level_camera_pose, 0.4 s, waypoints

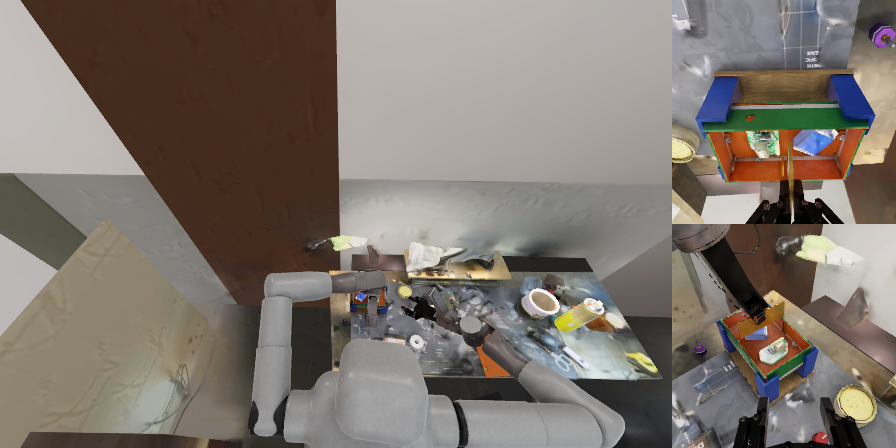R 285 1036 461, -64 50 59, 68 -1 74, 49. L 136 1067 529, 3 94 33, -100 0 8, 3. Camera 1197, -1 76 65, 100 1 0
R571759365436550559568499574049 L534767382503594533400500508003

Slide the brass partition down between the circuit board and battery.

R571759365436550559567499574050 L534767382503593536400500509000
